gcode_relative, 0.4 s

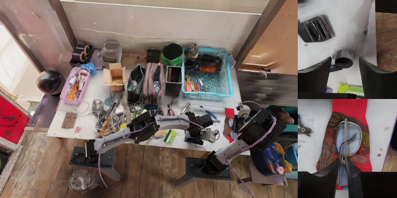R 253 -488 33, 53 5 -84, 7 -100 -1, 15. L 168 -226 19, -8 -36 -93, -98 21 1, 54. Camera -179 7 1031, 50 3 -86, 9 -100 2

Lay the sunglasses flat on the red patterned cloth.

T1 G91 G1 X0.4 Y-1.1 Z0.9 A-0.4 B-0.1 C0.0 S0.0
T2 G91 G1 X-0.5 Y0.3 Z0.2 A0.0 B0.0 C0.0 S51.1
